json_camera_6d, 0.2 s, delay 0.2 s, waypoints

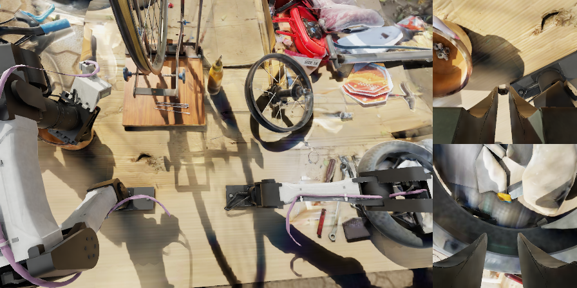R 639 153 683, 15 17 97, 28 94 -21, 35. L -335 -25 517, 1 1 100, 85 53 -1, 12. Camera 712, 12 -26 -96
{"right": {"position": [0.639, 0.153, 0.683], "rotation": [0.948, -0.306, -0.092, 0.282, 0.936, -0.209], "gripper": 0.035}, "left": {"position": [-0.335, -0.025, 0.517], "rotation": [0.531, -0.847, 0.007, 0.847, 0.531, -0.011], "gripper": 0.012}}

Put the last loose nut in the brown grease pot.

{"right": {"position": [0.639, 0.153, 0.684], "rotation": [0.947, -0.310, -0.089, 0.286, 0.935, -0.211], "gripper": 0.034}, "left": {"position": [-0.443, -0.077, 0.541], "rotation": [0.306, -0.950, -0.065, 0.951, 0.302, 0.064], "gripper": 0.000}}
